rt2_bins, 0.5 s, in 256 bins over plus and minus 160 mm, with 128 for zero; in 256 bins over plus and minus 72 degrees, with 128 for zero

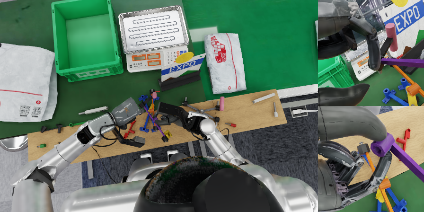R 286 8 165, -41 88 -23, 71 15 -69, 17, tips 64 142 99, 66 141 131, 26 100 80, 23 99 84, 8 124 87. L 308 84 175, 23 -29 -93, -47 81 -36, 18, tips 38 -135 107, 22 -133 144, -11 -109 87, -17 -111 85, -26 -133 88. Camera 155 10 1008, 22 -3 -98, -13 -99 0

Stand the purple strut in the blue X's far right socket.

0 159 73 104 137 164 91 255 128 128 128 128 128 128 128 128 128 128 128 128 128 128 128 161 159 95 131 141 130 203 128 128 128 128 128 128 128 128 128 128 128 128 128 128 128
